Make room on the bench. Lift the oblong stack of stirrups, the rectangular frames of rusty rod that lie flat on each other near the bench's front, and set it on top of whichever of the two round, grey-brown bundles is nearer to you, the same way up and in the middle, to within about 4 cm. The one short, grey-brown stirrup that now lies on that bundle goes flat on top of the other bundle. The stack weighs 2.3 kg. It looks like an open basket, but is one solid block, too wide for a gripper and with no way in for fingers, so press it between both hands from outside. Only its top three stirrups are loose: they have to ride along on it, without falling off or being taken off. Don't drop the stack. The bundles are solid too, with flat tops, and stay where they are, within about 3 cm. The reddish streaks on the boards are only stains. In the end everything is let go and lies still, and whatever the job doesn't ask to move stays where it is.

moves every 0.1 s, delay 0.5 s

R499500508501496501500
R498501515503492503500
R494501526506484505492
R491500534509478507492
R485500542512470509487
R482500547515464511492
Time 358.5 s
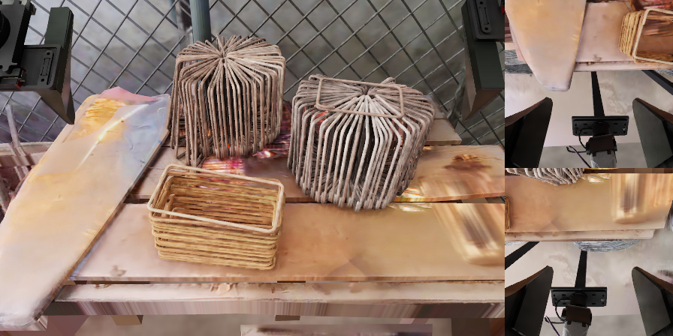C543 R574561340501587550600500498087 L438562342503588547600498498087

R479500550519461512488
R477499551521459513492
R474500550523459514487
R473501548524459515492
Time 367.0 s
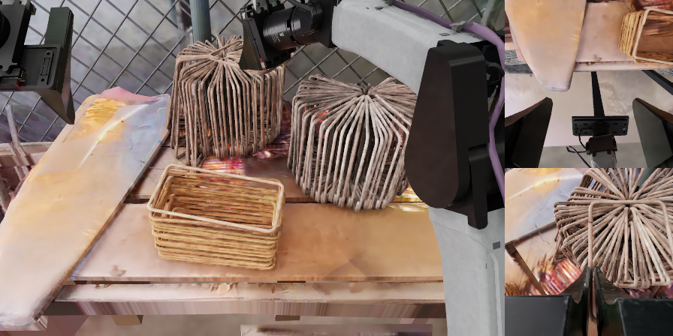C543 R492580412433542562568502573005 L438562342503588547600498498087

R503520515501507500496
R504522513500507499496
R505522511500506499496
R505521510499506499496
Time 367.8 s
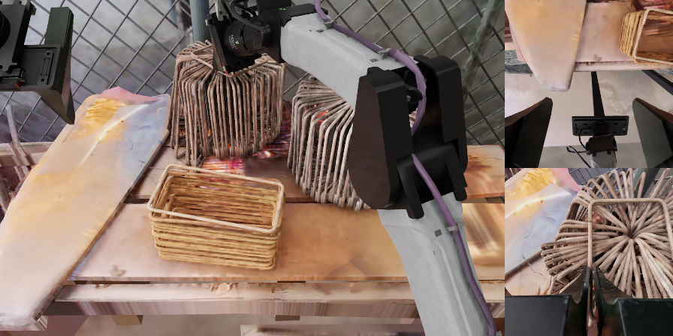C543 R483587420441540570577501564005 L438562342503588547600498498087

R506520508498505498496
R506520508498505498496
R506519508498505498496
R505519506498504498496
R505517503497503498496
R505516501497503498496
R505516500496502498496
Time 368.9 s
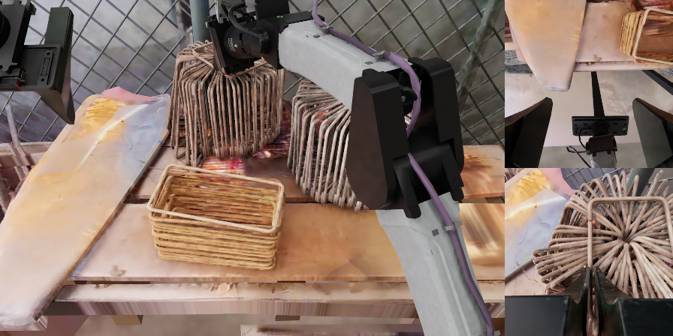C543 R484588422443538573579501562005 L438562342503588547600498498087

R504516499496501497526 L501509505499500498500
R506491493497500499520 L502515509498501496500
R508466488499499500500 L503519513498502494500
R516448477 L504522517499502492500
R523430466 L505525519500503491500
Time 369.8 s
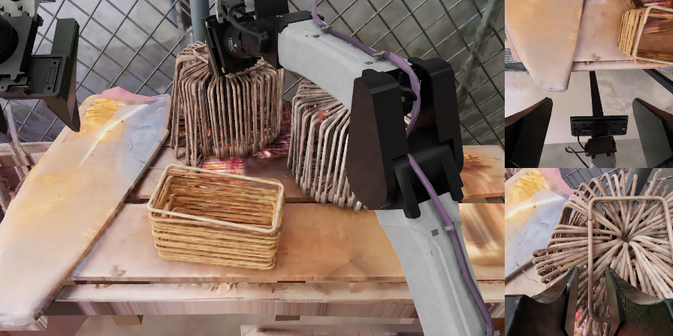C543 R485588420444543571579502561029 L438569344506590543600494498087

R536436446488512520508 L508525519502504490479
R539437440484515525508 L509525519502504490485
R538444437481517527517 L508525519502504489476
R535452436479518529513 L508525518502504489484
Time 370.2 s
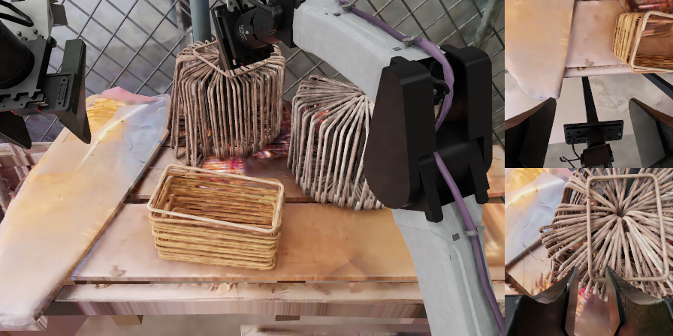C543 R492581412447548570581505558029 L439576348513590542599487497074

R530463438478518529522 L508526518502504489477
R527473438477518529514 L509526517502504489485
R526480438477518529522 L508526516502505489480
R525483438477519529514 L508526515502504489488
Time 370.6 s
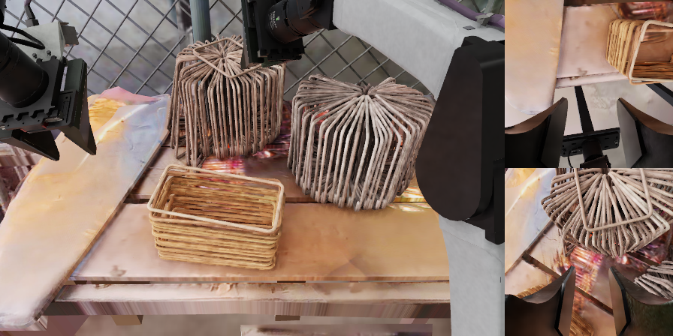C543 R508574396453557567588531536045 L441586352522589540597478495043

R524485439478520528518 L507526515503504489487
R523487440479520528510 L508526514503504489494
R523491441480520528507 L508526514503504489500
R523495443480520528500 L509526513503504489500
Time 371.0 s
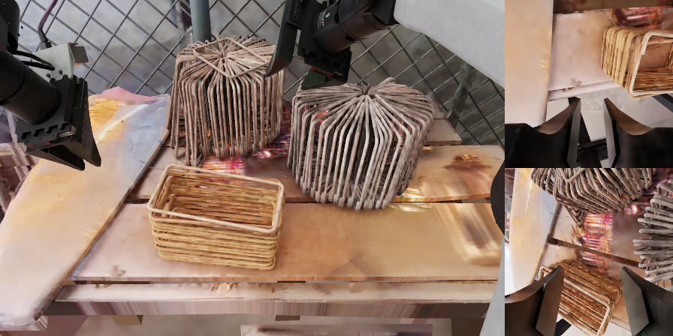C543 R520578379456567560584554501071 L442595356530587539595470494017

R520499448480520527500 L510527512503504488500
R517503452480520527500 L510527511503504488500
R513510459479519527500 L512526510502504488500
R511516464479520528500 L514525510502504488500
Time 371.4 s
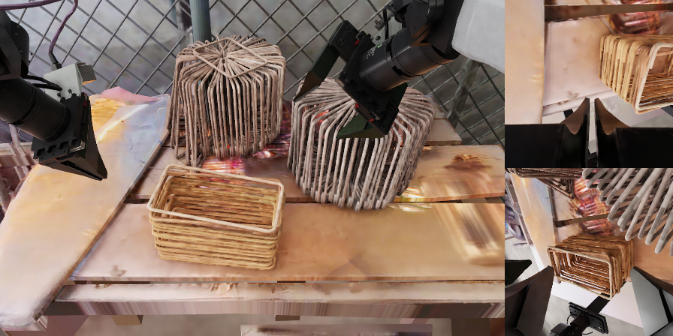C543 R530584365456573552569564467085 L443602358536585539593464493005

R507522472479519528500 L517524509502504488500
R504526477480519527500 L520524507502504488500
R500524486483517525500 L521521505502504488500
R498523494486515523500 L522518504502504489500
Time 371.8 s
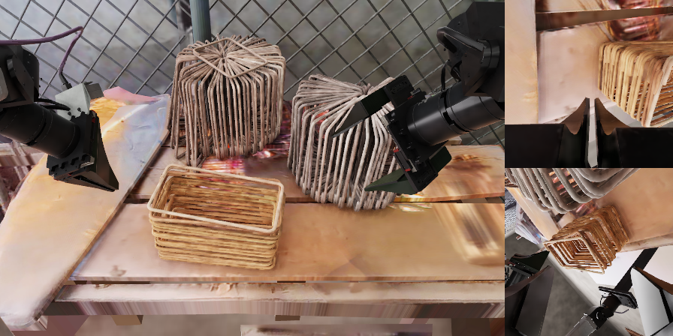C543 R542596349453578540539560430085 L445613361545581538589455491005

R497514501491512519500 L521512504501504490500
R497507505496510516500 L520509503501503490500
R497498507500508513500 L517506502500502491500
R497493507502506511500 L515506499499502492500
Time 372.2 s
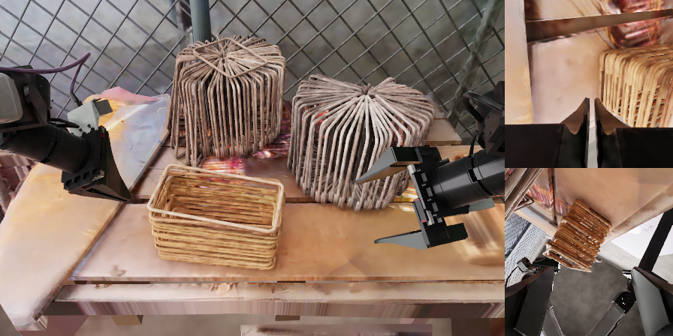C543 R546611339445578529513542410085 L447620362550578538586450489005

R497485510506504508500 L511500500499502494500
R497479511508502506500 L508496501500501495500
R497478510508501505500 L507496500500501495500
R497478509508501505500 L508496500500501495500
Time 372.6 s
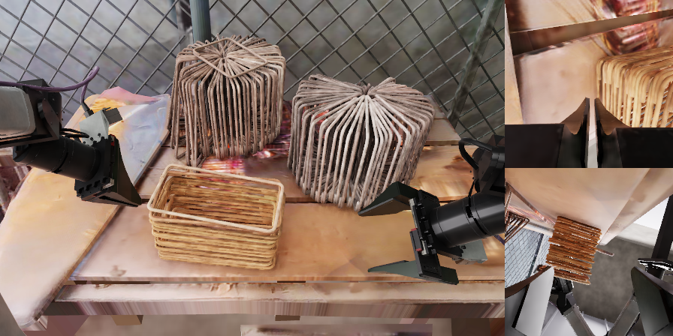C543 R546621337439576523498527404085 L451623363555574539583446485005

R497478509508501505500 L508496500500501495500
R497478509508501505500 L508496500500501495500
R497478509508501505500 L508496500500501495500
R496478509508501505500 L508496499499501495500
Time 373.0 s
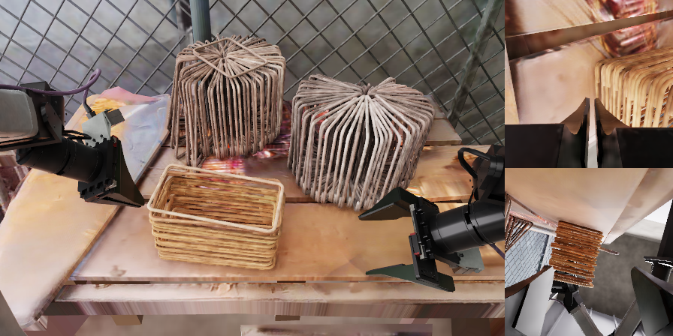C543 R546622337438575523495526404085 L451623364555574539583446485005

R497480508507501504500 L507497499499501496500
R498483507507501503500 L506497499499501496500
R499486507506500502500 L506497499499501496500
R500486506506500502500 L506497499499501497500
R500487506505500502500 L505498499499501497500
R500487506505500501500 L505498499499501497500
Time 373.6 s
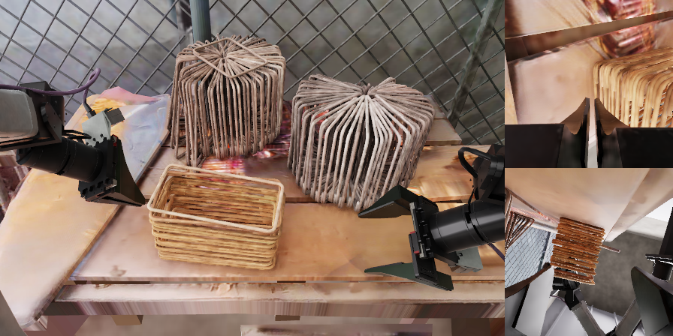C543 R546620338436573525494527404086 L452623364556573539582445484005

R500487506505500501500 L505498499499501497500
R500487506505500501500 L505498499499501497500
R500487506505500501500 L505498499499501497500
R500487506505500501500 L505498499499501497500
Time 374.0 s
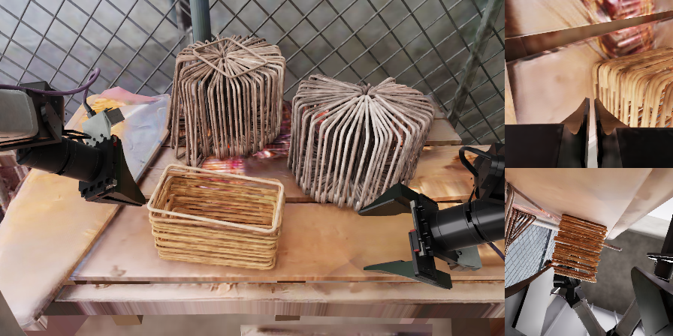C543 R546620338435572525494528404086 L452623364557573539582445484005

R500487506505500501500 L504499499
R500488505505500501500 L503499500
R500491504504500501500 L502500500
R500495502
R500497502
R500498501
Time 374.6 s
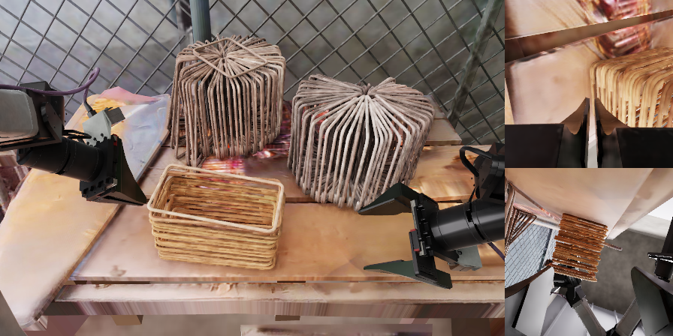C543 R546619339435571527494530405086 L453622364558571539581443483005

R500498501
R500498501
R500498501
R500498501
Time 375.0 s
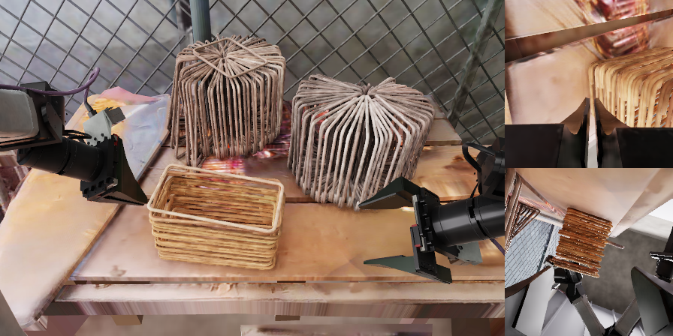C543 R545617339435570528493532405086 L453622364558571539581443483005

R500498501
R501499501
hold
hold
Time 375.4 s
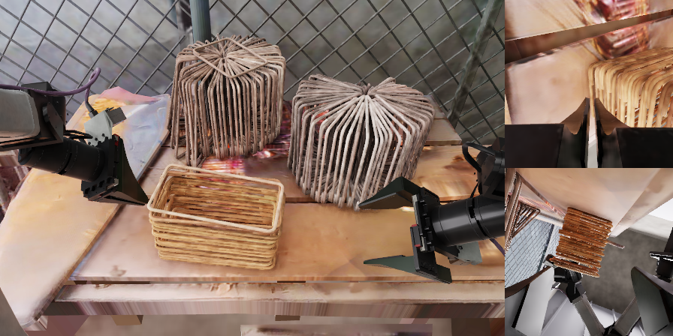C543 R545617339435570528493532405086 L453623364559571539580443483005

hold
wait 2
L506501500
L512502500
L517503501
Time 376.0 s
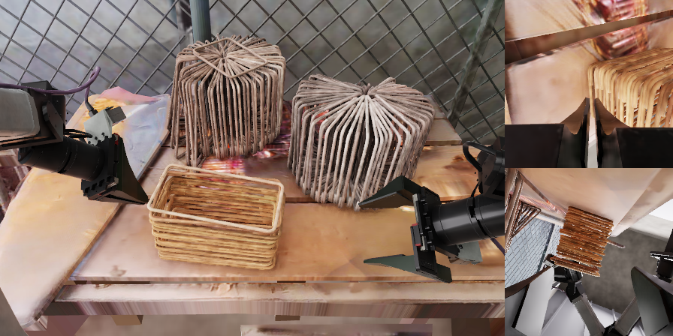C543 R545617339435570529493532406086 L453622364559571539580443484005

L518505500
L520506502
L522506502502499500500
L525501506503503498500
L531497506503508495500
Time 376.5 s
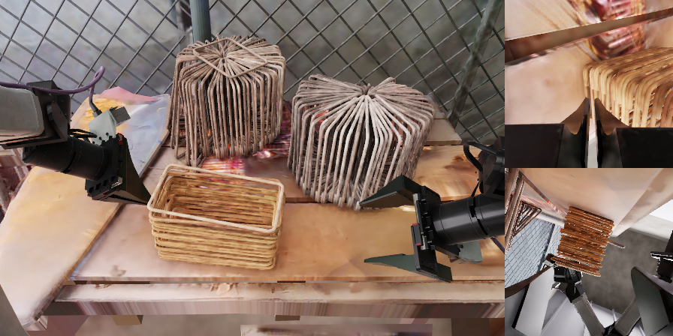C543 R546617339435570529493532406086 L457622364560571536579441484005

L541496506501513493500
L550495506500518490500
L554495503499520490500
L553494498498521490500
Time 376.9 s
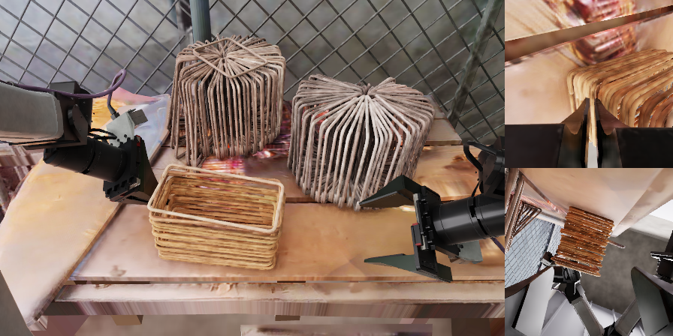C543 R546617339435570529493532406086 L462624365560572536579441484005

L552494492496521490500
L552495488495522490500
L552497484494522491500
L552497481493522491500
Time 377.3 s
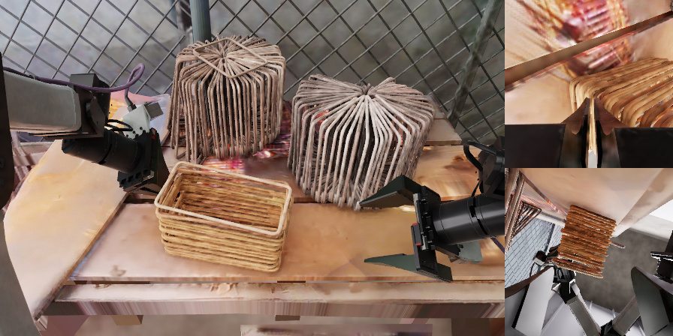C543 R546617339435570529493532406086 L469624371563571532578442474004

L553498478492522491500
L552498476491522491500
L550498473491521492500
L543500470489519494500
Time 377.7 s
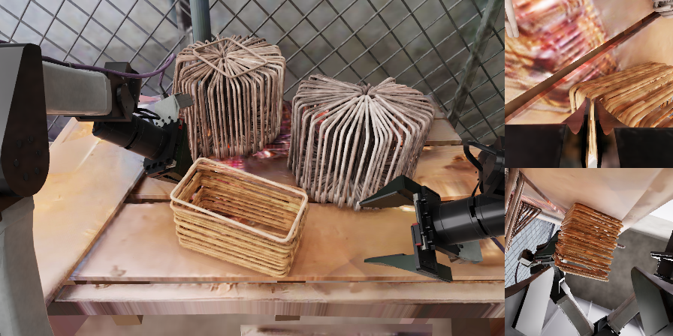C543 R546617339435570529493532406086 L479623375568570523572443461004

L532502465487515496500
L534505467488515496500
L535507470490513495500
L535509472492512495500
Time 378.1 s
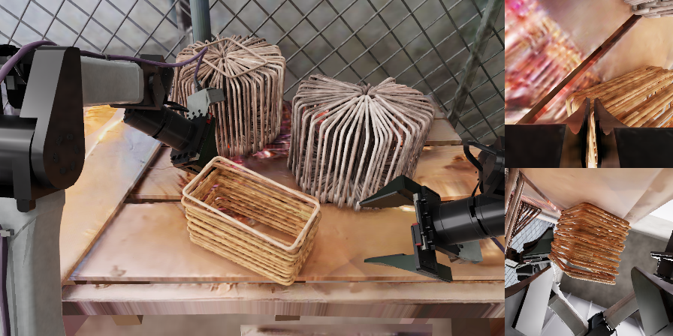C543 R546617339435570529493532406086 L491622378573568512562443447004

L514511482498508499500
L494512491504505503500
L483509484507504502500
L473505476510502500500
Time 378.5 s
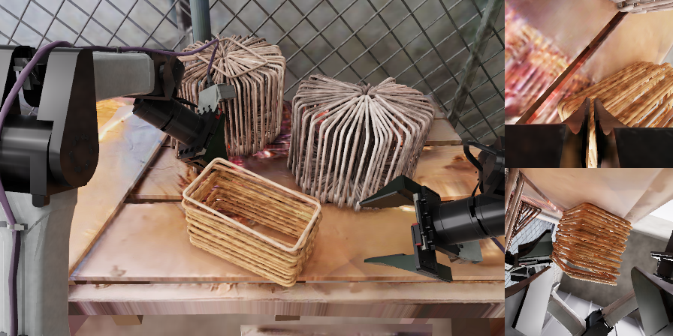C543 R546617339435570529493532406086 L491620376573568505560440448004

L459495468513498496500
L453487463516497493500
L457487466518496488508
L462489481524495486508
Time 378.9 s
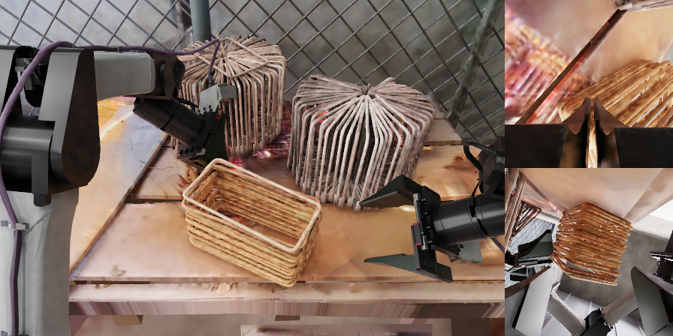C543 R546617339435570529493532406086 L491623376573568506559442444004

L473490501531495483520
L481490511534495482516
L491489509535497481535
L496488505534498480526
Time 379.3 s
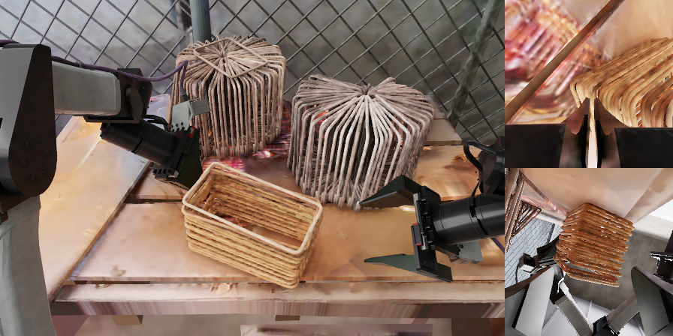C543 R546617339435570529493532406086 L476624363576562517559442444010

L505480490536501482540
L511471480538504484528
L519466482537507488525
L533464480531512489510
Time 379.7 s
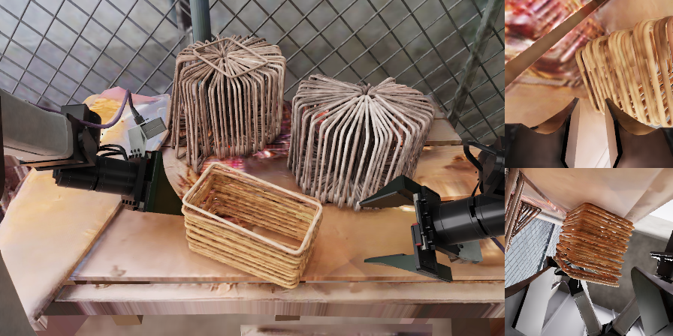C543 R546617339435570529493532406086 L470627360583546532555443439037

L537466478524516489506
L538471476519517490500
L529478475512515492500
L522482474509513495500
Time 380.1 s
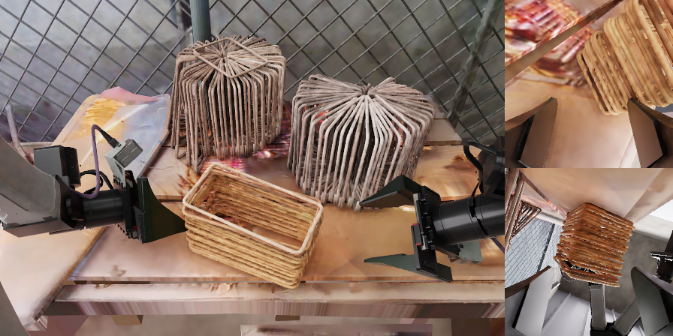C543 R546617339435570529493532406086 L469627357585524547553455428080

L515483479507510497500
L512486484506508498500
L511488484505508498500
L511489485504507499500
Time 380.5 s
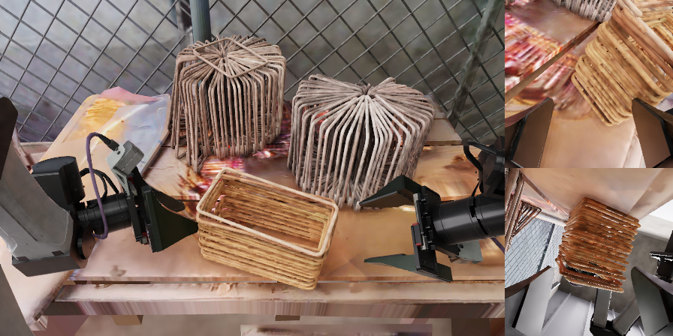C543 R546617339435570529493532406086 L476622355589509544544466417085

L510491485503507499500
L510492485503507499500
L510492485503507499500
L510492485503507499500
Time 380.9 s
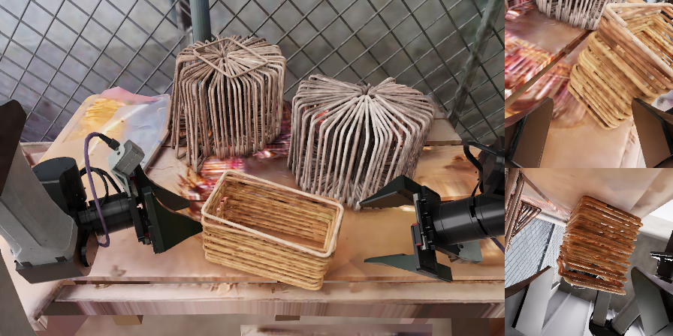C543 R546617339435570529493532406086 L477619354591506542542469415085

L510492485503507499500
L510492485503507499500
R500500502 L500496491501503499500
R500501503 L491500497500500500500
R500501504 L488501491
R499500505500499500500 L486501486
R499500506500498500500 L493500482503499501500
R499501507 L502499477505499502500
R498502506500497501500 L512497481506499502500
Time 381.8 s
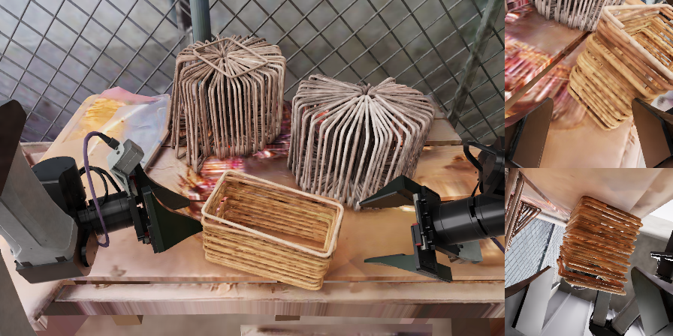C543 R546617340435570529493532406086 L477619354591506541541468414086

R497502505500497501500 L518493491508499503500
R496502506500496501500 L517491510511496503500
R495501505500496501500 L512492524510492504500
R495501505500496501500 L501493536510487504500
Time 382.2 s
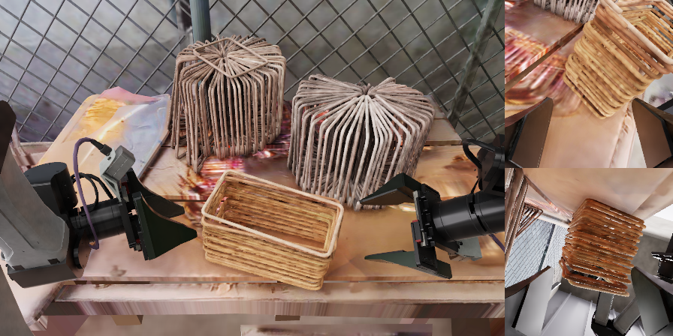C543 R546617342434570528493532405086 L475622349591507540539461417086

R495501504499497501500 L494492545510484504500
R495501504499497501500 L491492546510484503500
R495501503499497501500 L491492547509484503500
R495501502499497501500 L493491549510485504500
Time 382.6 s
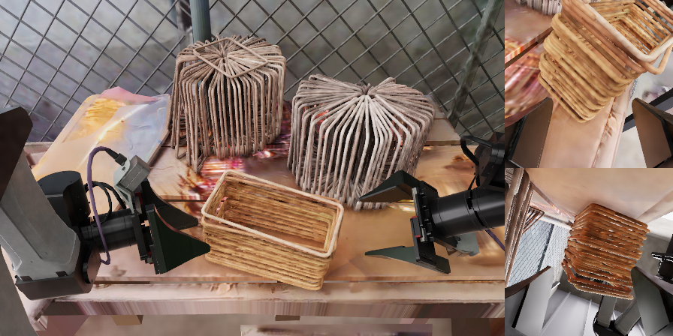C543 R547618344434570527495532405086 L482622346594506535535464413086

R495501502499497502500 L495491548510485504500
R495501501499497501500 L497492544508486503500
R495501500499497501500 L499494540507488503500
R495500498 L500494537506489502500
